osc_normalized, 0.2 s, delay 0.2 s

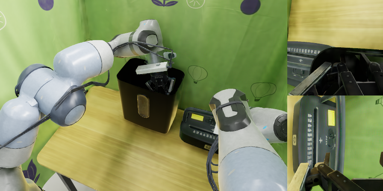R 553 -313 315, 63 30 -72, 74 4 67, 84. L 575 -34 276, -36 -38 -85, -12 92 -36, 31. Camera -84 -211 1001, 64 27 -72, 39 -92 0

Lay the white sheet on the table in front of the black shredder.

[0.000, 0.000, 0.000, 0.000, 0.000, 0.000, -0.91, 0.000, 0.000, 0.000, 0.000, 0.000, 0.000, 0.29]
